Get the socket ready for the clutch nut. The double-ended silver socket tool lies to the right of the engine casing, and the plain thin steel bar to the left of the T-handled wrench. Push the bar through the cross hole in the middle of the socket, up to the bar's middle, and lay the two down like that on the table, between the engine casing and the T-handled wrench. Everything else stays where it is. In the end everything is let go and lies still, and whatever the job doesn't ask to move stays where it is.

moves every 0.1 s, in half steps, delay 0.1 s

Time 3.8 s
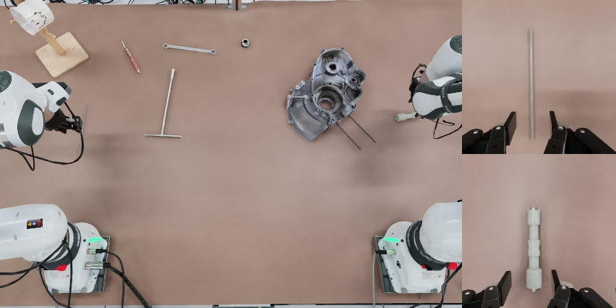C570 R655745381519598502517499401054e637597297 L357741360498599511600502504046e370592276

R510494508 L488494510
R510496506 L488496508
R506496504 L492498504
R502498504 L496498502
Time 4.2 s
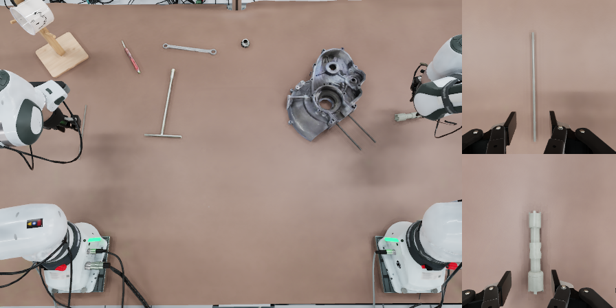C570 R656745381520598503516500401054e637597297 L356741361497599512600502503046e370592276

R500498502
hold
hold
hold
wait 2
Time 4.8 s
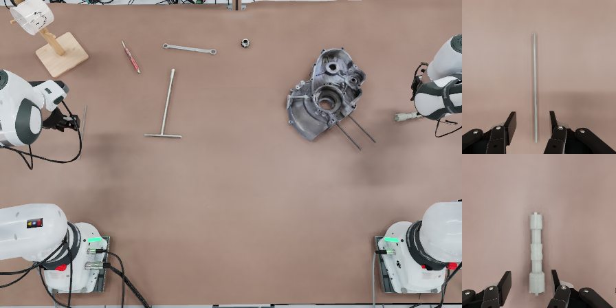C570 R656744382521598504516501401054e637597297 L356741361497599513600502503046e370592276

hold
hold
R502516496498500500490 L500520500500500500484
R506532494498500500490 L498540502500500500484
R508568492498500500491 L498580502498500500485
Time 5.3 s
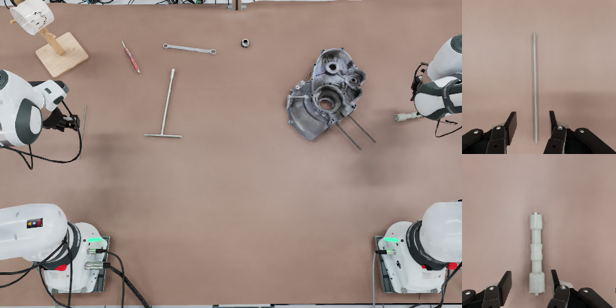C570 R657745382521598504516500401049e638598298 L356741361497599513600502503038e370592277

R508598492 L496618500
R506600494 L496618498
R504588496 L498606498
R502560504 L498574504
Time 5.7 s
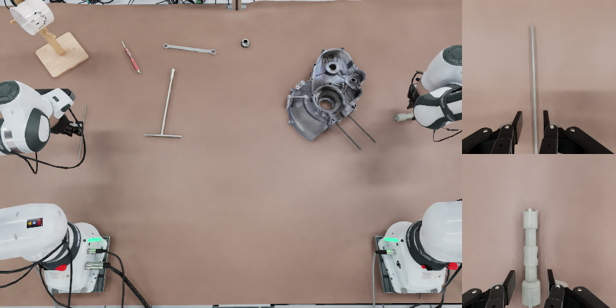C570 R658755380521598503516500401044e640601305 L355753361497599513600502502030e367595290

R500536510 L500544508
R500516510 L504522510
R500506508 L508510506
R500502506 L510506504
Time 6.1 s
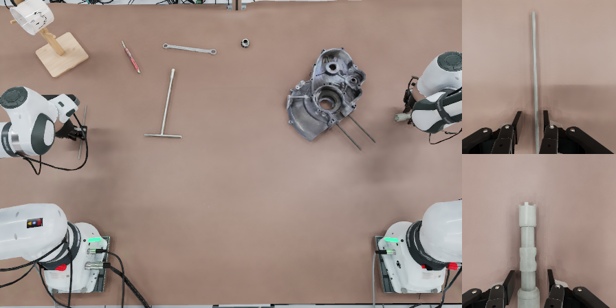C570 R658761380520598503515499401044e641604311 L354761361498599511600502502030e364599301

R500502504 L510506502
L510508502
L510510500
L510510500
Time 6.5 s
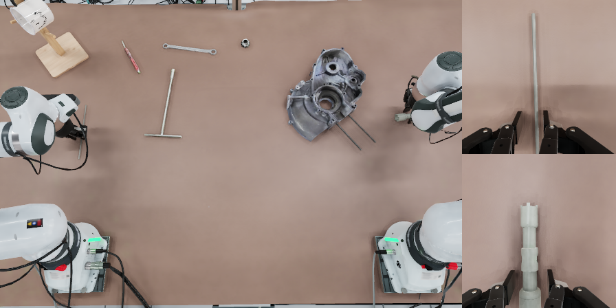C570 R658761380520598503516500401044e641604311 L354761362497599512600502502030e364599301

L510508500
R502504500 L510508500
L510506502
L508506502
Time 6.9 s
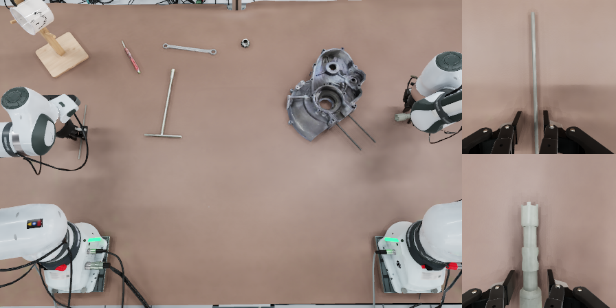C570 R658761381521598503516500401044e640604311 L354761362497599512600502502030e364599302

L506504500
hold
hold
hold
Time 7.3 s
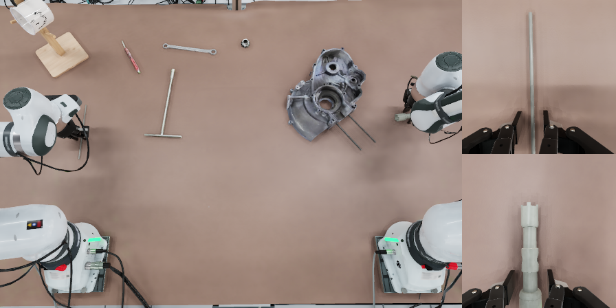C570 R658762381521598503516500401044e640605311 L355762362497599512600502503030e365599303

hold
R500500500500502500460
R500500500500502500460 L500500500
R500500500500502500460 L500500500500500500470
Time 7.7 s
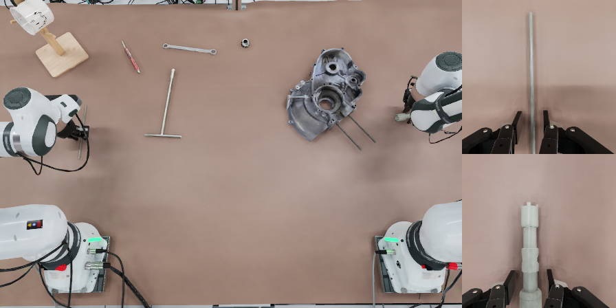C570 R658761381521598503515500401034e640605311 L355762362497599512600502503030e365599303

R500500500500500500475 L500500500500500500470
R500500498500500500479 L500502500500500500471
R500500498500500500479 L500496496500500500487
R498490498500500500479 L500490496
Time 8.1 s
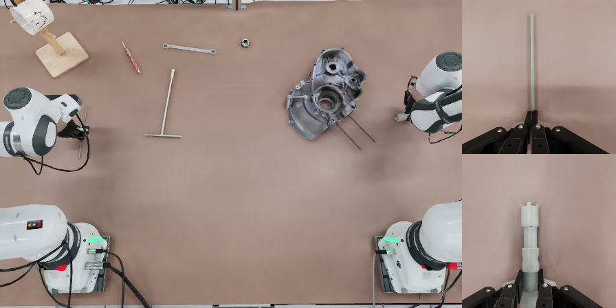C570 R658761381521598503515500401021e640604311 L355761362497599512600502503004e365600303

R498482498 L500484496
R492458500 L504470496
R484436500 L508456496
R462406500 L524436498498504498496
R444382500 L538418498498506498496
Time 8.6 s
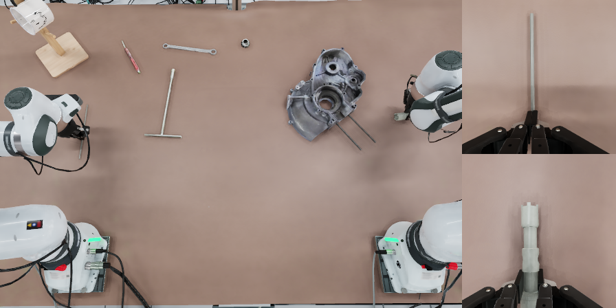C570 R656760382521598503515500401021e639603310 L356761362498599512600502502004e365599302

R408370498502478500490 L560408500496514492496
R380370494504456500490 L576404498494524488496
R346384488504438500490 L594412498492534484496
R326400480504430498490 L612422498492538480496
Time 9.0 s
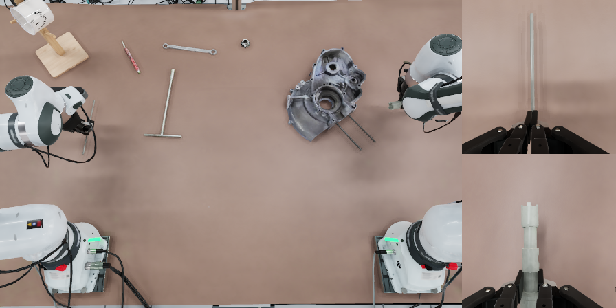C570 R643745386521597508526503404021e635598300 L365753364502600509600499496004e369596294

R316418480504426498490 L624434502492540478496
R314430482504424496490 L630446502490542476496
R316444486504422496490 L634454504490542474496
R316454492504422496490 L634460506490542474496
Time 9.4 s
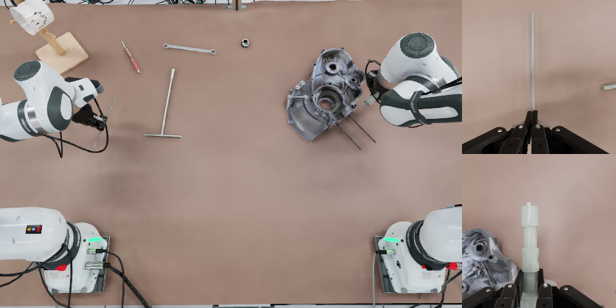C570 R614735387517597519560505420021e628595290 L382747365512599502597489477004e373594288

R316462502504422496490 L636466510490542474496
R312466512506420496490 L638474512490542472496
R310474520508420496490 L640484514488542472496
R306486526508418498490 L642490516486542470496
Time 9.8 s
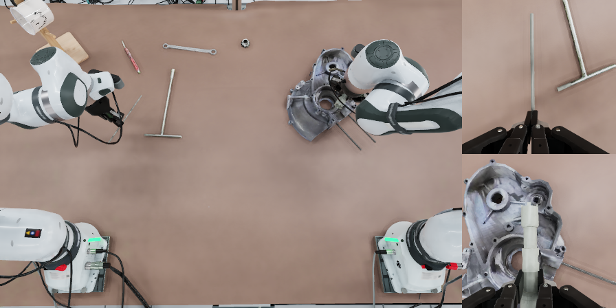C570 R585730386510596527586505449021e624595289 L400743366520598494589479459004e375595289

R302502530506418498490 L644494518486542470496
R300510532506418496490 L646496522486542470496
R298518534506418496490 L648498524486542468496
R296524534506418496490 L650496524486542468496
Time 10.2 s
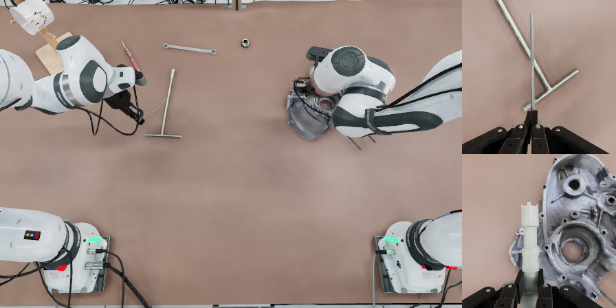C570 R557730387499594533599505488021e619598296 L418743368527595483576468444004e378598298

R294530534506418498490 L650498526486542468496
R294536534508418498490 L650496526484542466496
R304544532508424498490 L644498528486540468496
R312552530508430498490 L638498530486540468496
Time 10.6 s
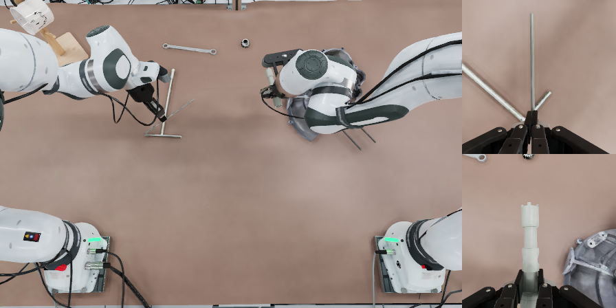C570 R528735390488593533596503527021e611607310 L437745371532590470560457433004e381605311

R338558528504452500490 L622498530490530474496
R358562528504472500490 L608496530492522480496
R396560526502486500490 L586492526496516486496
R424556524504492498490 L572486522496512488496
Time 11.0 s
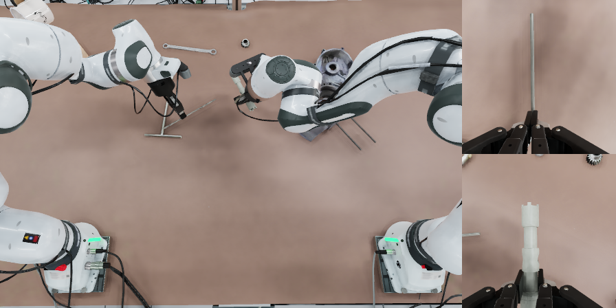C570 R506745391480593531588503548021e602620321 L453749376536586462548449429004e385613321

R454540520504494498490 L554480516498508492496
R474522518 L540476510498506492496
R484502514 L528472504498506494496
R488488512 L522470498498504494496
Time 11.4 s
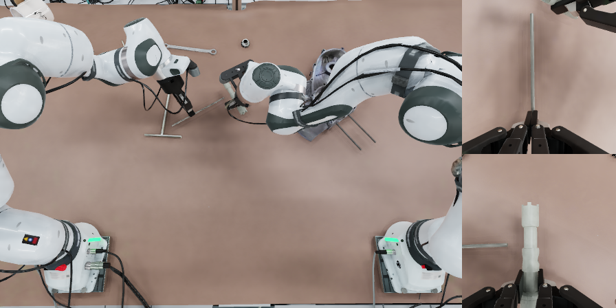C570 R499754392480593530586502551021e596628325 L459751379537585462545448428004e387618325

R488482508 L518468496496504494496
R488480506 L518468494496504494496
R490482504 L518468494496504494496
R492484504 L518468496498504494496
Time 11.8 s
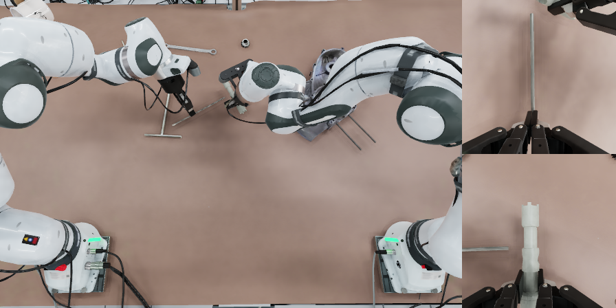C570 R498754393479593531586502551021e596629326 L459751379537585461545447428004e387618326

R498488502 L516472498
R502492500 L510478498
R506496500 L502486496
R508496500 L496490496
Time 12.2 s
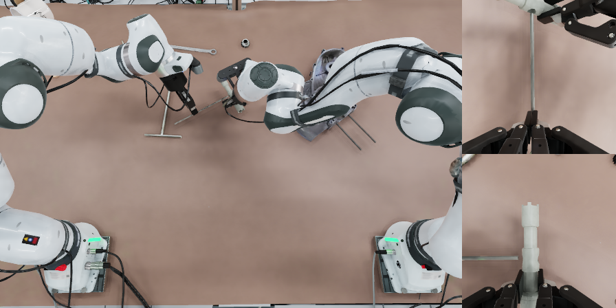C570 R497752394479593531586502551021e595629325 L462748379537584460543446427004e388618326

R506498498 L494494496
R506498498 L496494496
R504498496 L498494496
R504500496 L498496494
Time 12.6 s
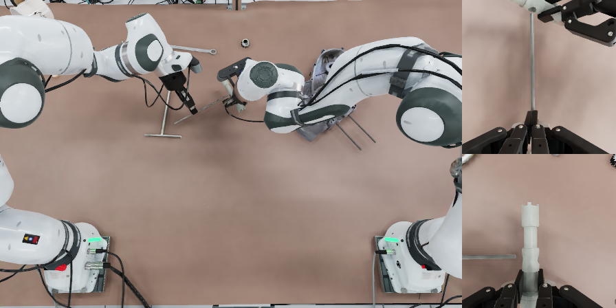C570 R497752394479593532586502551021e595629325 L461747379538583460543446428004e387618326

R502502496 L498496494
R502502494 L498498494
R502502496 L498500494
R502502496 L498500494
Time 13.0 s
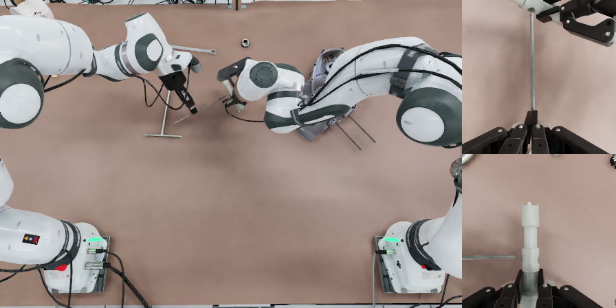C570 R497752394480593532586501551021e595629325 L461747379538583460542446427004e387618325

R502500496 L500502498
R502500498
hold
L502502504
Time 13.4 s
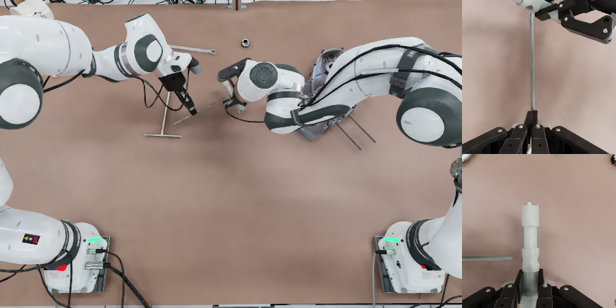C570 R498752394480593532586501551021e595629325 L461747378538583459542446427004e387617325

hold
hold
L500502504
hold
hold
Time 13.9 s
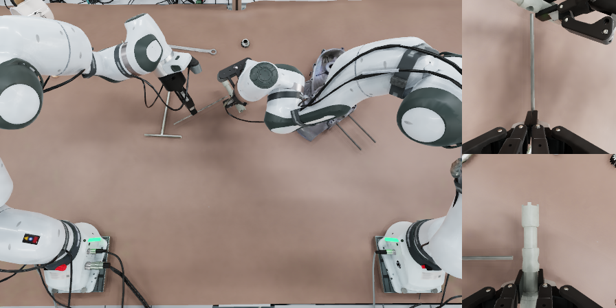C570 R498752394480593532586501551021e595628325 L461747378538583460542446427004e387617325

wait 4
L504508498
L508512498
L512514498
L516514500
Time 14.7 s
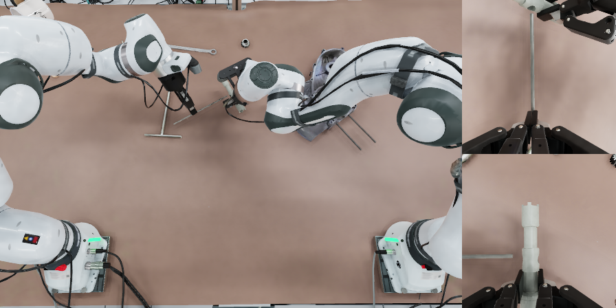C570 R498752394480593532586501551021e595628325 L461747379538583460542446427004e387617325

L516512500
L514512502
L514512502
L512512502
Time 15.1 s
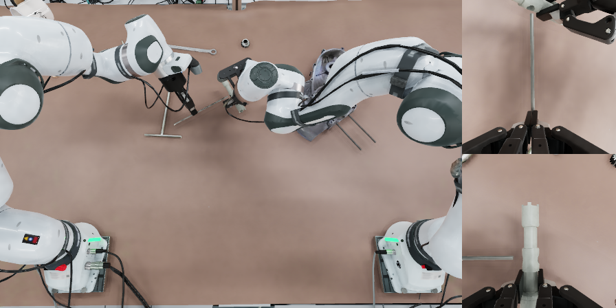C570 R498752394480593532586501551021e595628325 L461747378538584460542446427004e387617325

L512512502
L512512502
L512510502
L510508504
L508504506
L506500508
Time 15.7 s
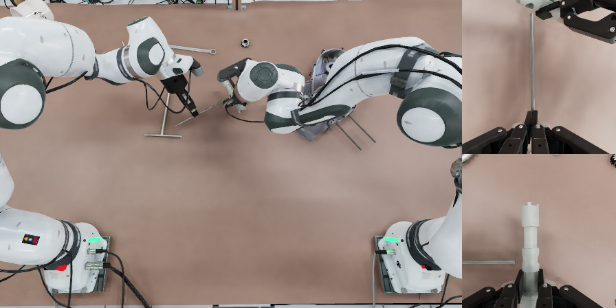C570 R498752394480593532586501551021e595628325 L462749378538584460542446427004e388618325

L504498508
L502498506
hold
hold
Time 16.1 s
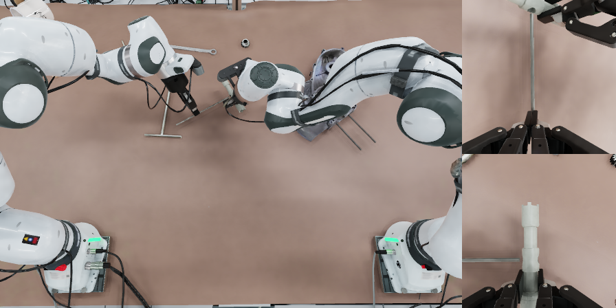C570 R498752394480593532586501551021e595628325 L463749379538583461542446427004e388619326

L498498496
L498498496
L498498496
L498498496
L498498496
hold
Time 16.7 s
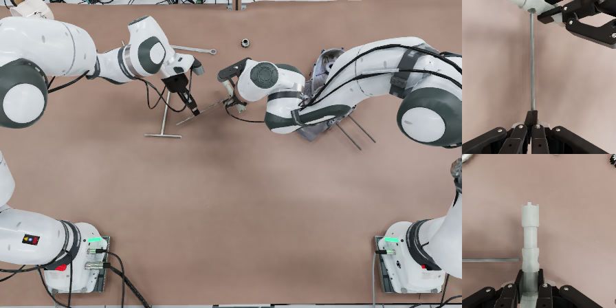C570 R498752394480593532586501551021e596628325 L463749379538583460542446427004e388619326

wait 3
L504498504
L508498506
L514498510
L516498510
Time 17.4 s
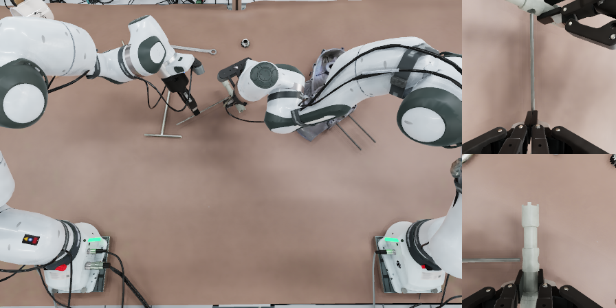C570 R498752394480593532586501551021e596628325 L463749379538583460542446428004e388619326

L512502508
L506506506
L504506506
L504506506
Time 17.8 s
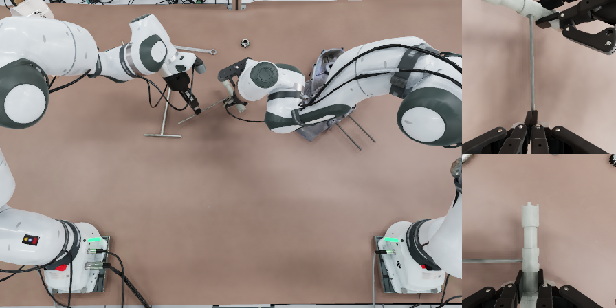C570 R498752394480593532586501551021e596628325 L465748379539583460543445428004e388619326

L502506504
L500504502
L496504502
L494502502
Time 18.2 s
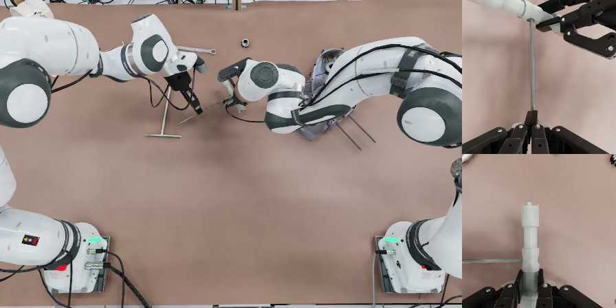C570 R498752394480593532586502551021e596628325 L466748380539583460542445428004e389620327

L494502500
L494500500
L496500500
hold
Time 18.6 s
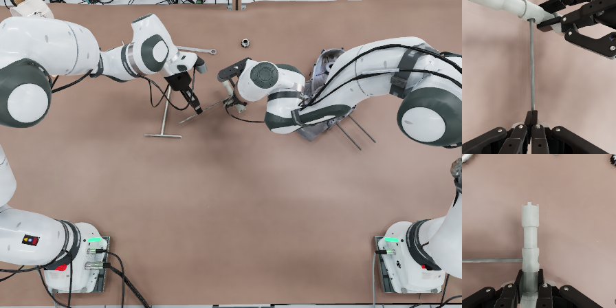C570 R498752394479593532586502551021e596628325 L465749380538583460542446427004e389620327

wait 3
L502498502
L508498504
L516498510
L522498512
L534500518
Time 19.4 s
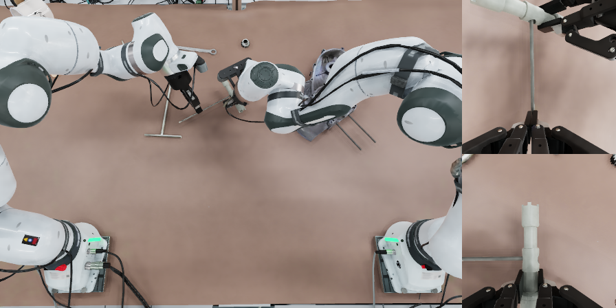C570 R498752394479593532586502551021e596628325 L466748381538583460542446427004e389620327

L542502522
L554504532
L564506538
L574506544
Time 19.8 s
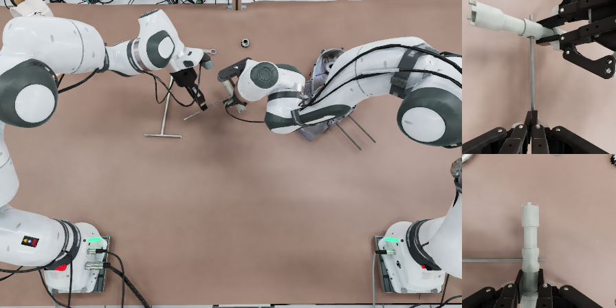C570 R498752394479593532586502551021e596628325 L471747384538584460543446427004e391623329

L580508548
L580508548
L578508548
L566506540
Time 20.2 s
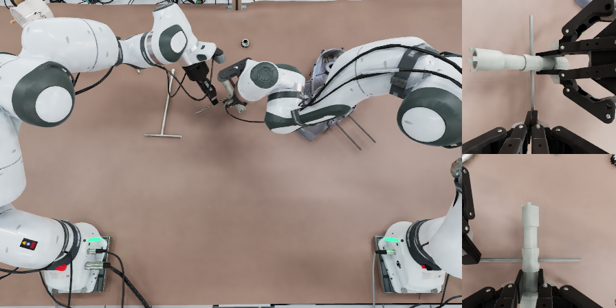C570 R498752394479593532586502551021e596628325 L481748389537584460543446427004e396630332

L554506534
L538504524
L526504518
L516502512
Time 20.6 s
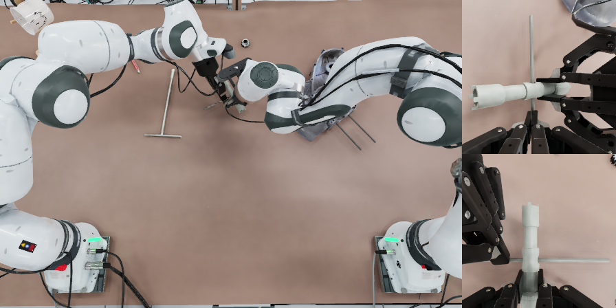C570 R498752394479593532586502551021e596628325 L488748393537584460543446427004e399636335

L512500508
L508500506
L508500504
L508500504
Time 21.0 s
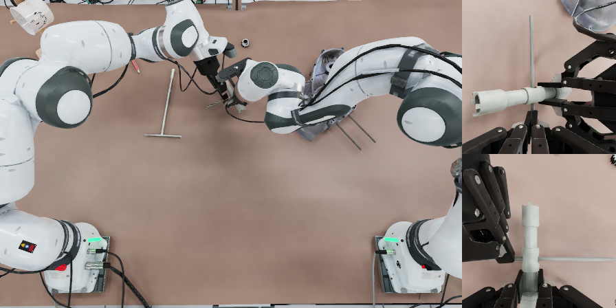C570 R498752394479593532586502551021e596628325 L489748394538583460543446427004e400638335

L508502502
L508502502
L506502502
hold
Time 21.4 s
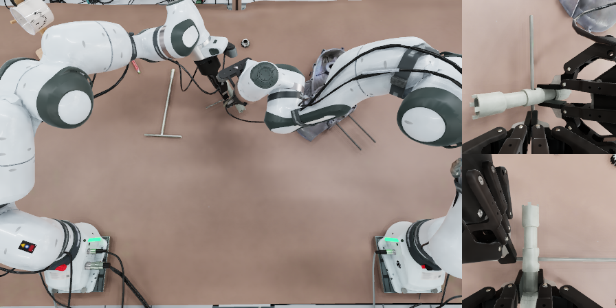C570 R498752394479593532586502551021e596628325 L489748394538583460542446427004e400638335

hold
hold
hold
hold
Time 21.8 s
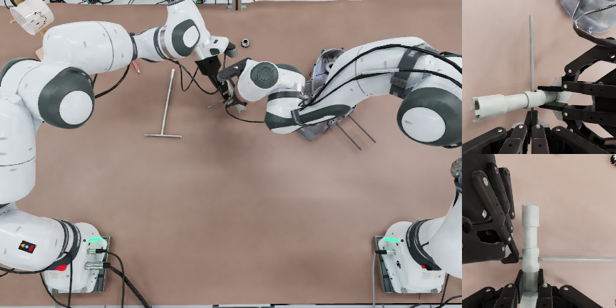C570 R498752394479593532586502551021e596628325 L490749395538583460542446427004e400639335

hold
L498498498500500500514
L498498498500500500511
L498498498500500500511
hold
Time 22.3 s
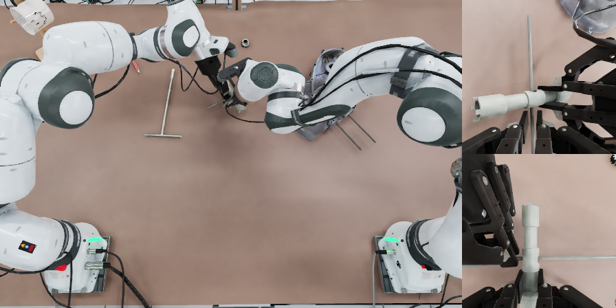C570 R498752394480593532586502551021e596628325 L490749395538583460542446427015e400639335

hold
hold
hold
hold
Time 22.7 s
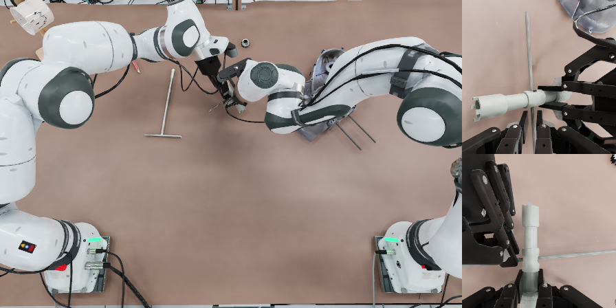C570 R498752394480593531586502551021e596629325 L490749395538583460542446427015e400638335

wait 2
L494492502
L488484504
R500504502 L470468514
R500508502 L454454522
R500520500494500496490 L428438534
R500530500490500494490 L408430542
R498538500484500490490 L396430546
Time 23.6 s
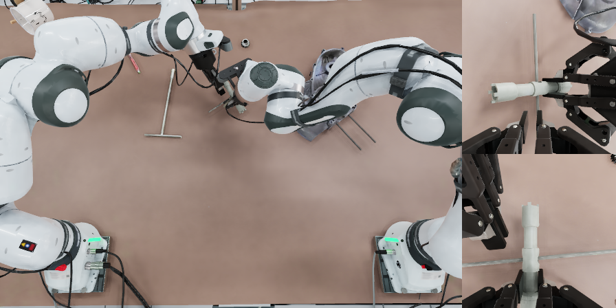C570 R499753393481593530586501551021e595629325 L484743398538584460544446428015e398636335

R492540502480500490490 L392434546
R492538504478500490490 L406448538
R492534508480500494490 L422460530
R494526510486502498490 L448474518502506498540
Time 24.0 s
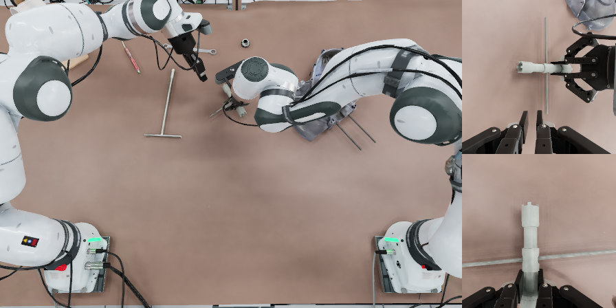C570 R499758392488597522586499551021e594633328 L469734406538583460545445429015e391632335

R494520510492502500490 L466484512502506500540
R496512508496502502521 L484492506502506500540
R496506504496500502521 L492496502502506498540
R498500502498500502521 L496498502502506498540
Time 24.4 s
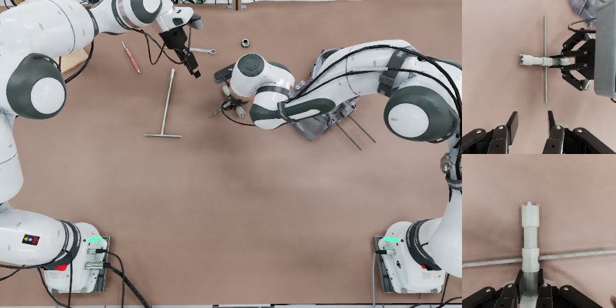C570 R498761393489598518586500551026e594637330 L463731408538583460545445429048e389630335

R500502502496500502512 L496498502502506498535
R504506498 L496498502502506498523
R508510496 L496498504504506498510
R506510496 L496498504
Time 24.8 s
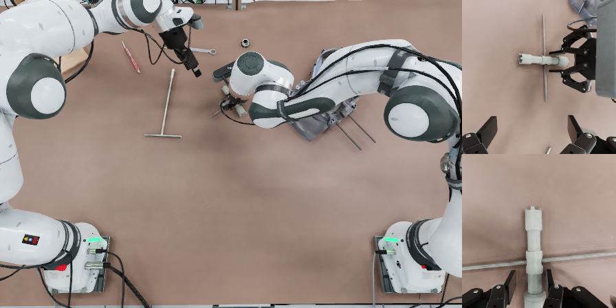C570 R497760394488598518586501551042e594638330 L463731407538583460544445429089e389630335

R504510496
R502508496
R500504498
hold
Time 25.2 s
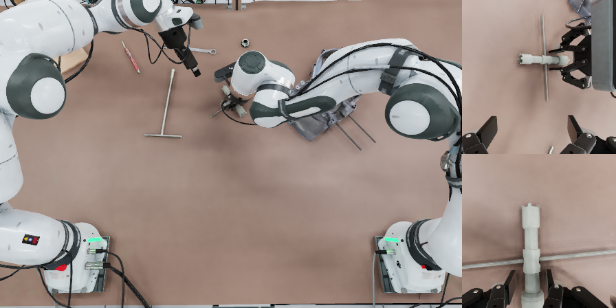C570 R498762394488598517586502551042e595638331 L463731408538584460542446427089e388630335

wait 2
R502490498
R504482496
R510458486
R518436478
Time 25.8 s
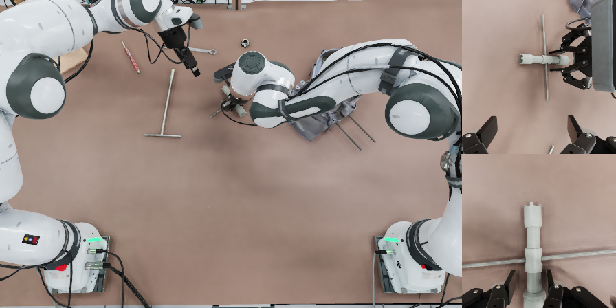C570 R497761393488598516586502551042e595638331 L463731408538584460542446427089e388630335

R530410466502500498540
R542392454502500496540
R550392448502500494540
R554400448502500494532
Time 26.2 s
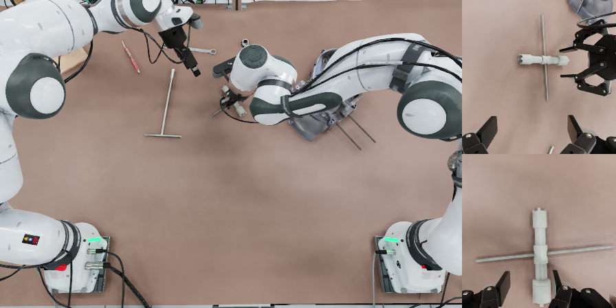C570 R497751391486598516586504551064e597632328 L463731408538583460542446427089e388630335

R552424456502500494518
R548446464502500494506
R540470474
R532486480
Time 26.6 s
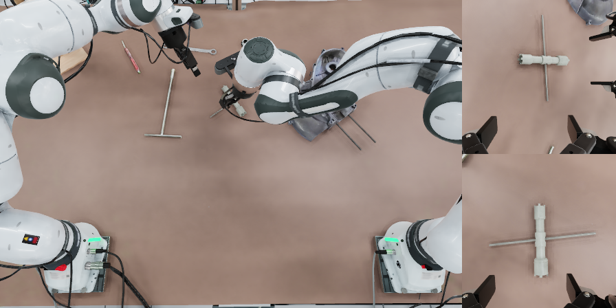C570 R500739386487598517586502551089e601622323 L463731408538583460542446427089e388630335

R526494486
R522496490
R520496492
R520494492
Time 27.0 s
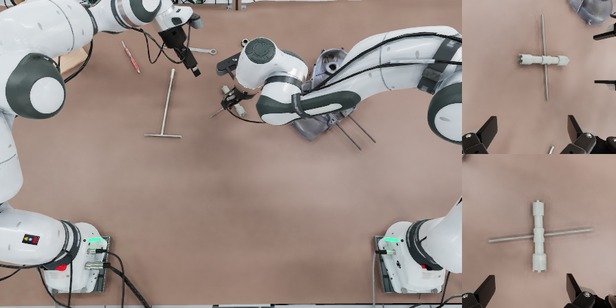C570 R502739385488598517586502552089e602620322 L463731408538583460542446427089e388630335

R518494492
R512492494
R506492498
R502496500
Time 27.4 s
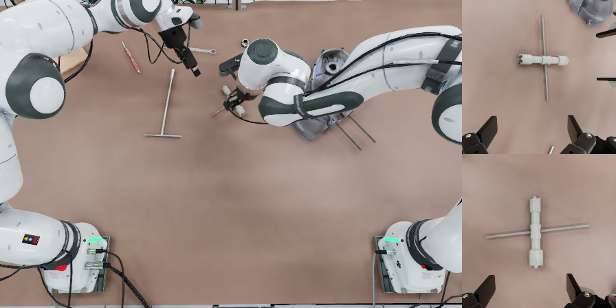C570 R504738384489598517586501551089e603619321 L463731408538583460542446427089e388630335

hold
R496504504
R496504504
R494504504
